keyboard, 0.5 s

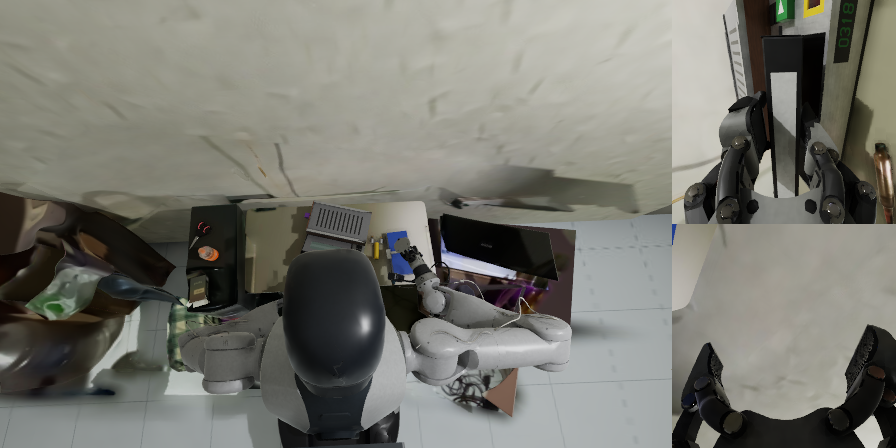R 242 1120 292, -33 25 91, -59 -81 1, 120. L -41 1237 224, 51 44 74, -11 88 -45, 27. Camera 1280, -1 95 31, 100 2 0

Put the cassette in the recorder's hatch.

L> d1 f2 w2 z13
